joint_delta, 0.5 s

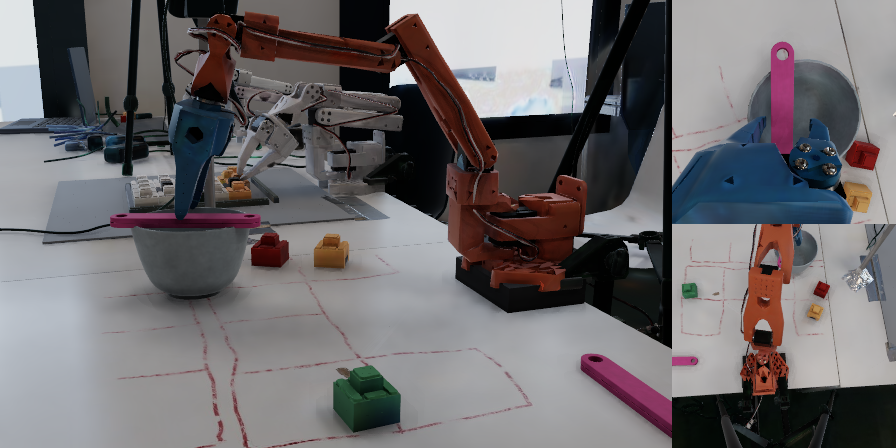R joints 12 32 -40 83 -93, 277 -74 90, 25 -10 -96, -31 -95 2, 34. Camera 348 574 233, -30 -92 -25, -95 31 0

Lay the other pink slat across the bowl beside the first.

R349375573506508501
